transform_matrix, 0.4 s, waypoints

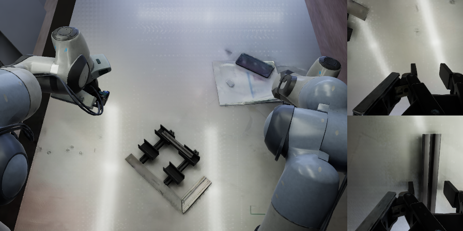R 616 -526 19, 0 0 -100, 28 96 0, 49. L 535 236 177, 0 -1 -100, 24 97 -1, 40. Camera -59 -81 1105, 52 3 -85, 6 -100 0
right matrix: -0.960 0.279 -0.003 0.616 0.279 0.960 -0.002 -0.526 0.003 -0.003 -1.000 0.019; gripper: 0.049
left matrix: -0.970 0.242 -0.001 0.535 0.242 0.970 -0.007 0.236 -0.001 -0.007 -1.000 0.177; gripper: 0.040

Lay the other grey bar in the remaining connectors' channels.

right matrix: -0.960 0.279 -0.001 0.616 0.279 0.960 -0.003 -0.525 0.000 -0.004 -1.000 0.019; gripper: 0.050
left matrix: -0.969 0.249 -0.003 0.537 0.249 0.969 -0.005 0.236 0.002 -0.006 -1.000 0.174
